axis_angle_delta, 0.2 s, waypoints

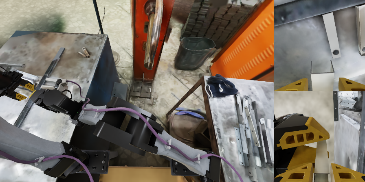R 237 435 106, 30 95 -4, -3 -4 -100, 15. L 254 488 104, -1 -7 -100, 94 -33 2, 27. Camera 48 7 539, 45 2 -89, 2 -100 -1

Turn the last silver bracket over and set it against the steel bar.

right position: -0.1 0.0 0.0; rotation: 0.46 0.48 0.75 0.9; gripper: 0.8
left position: 0.0 -0.1 0.4; rotation: 0.83 -0.50 0.25 0.8; gripper: 0.8
